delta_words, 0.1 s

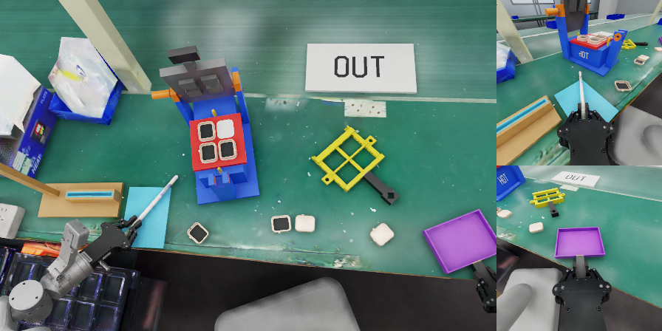R 390 835 54, -28 57 77, 94 0 34, 20. L -372 835 184, 57 42 70, 78 -1 -63, 10. Camera 857, -11 93 35, 99 12 0

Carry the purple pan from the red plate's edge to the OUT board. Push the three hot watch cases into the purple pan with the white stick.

R left 16 up 27 away 13 ccw 4 close 15 L right 1 up 38 tipnear 1 cw 3 tipleft 1 close 10
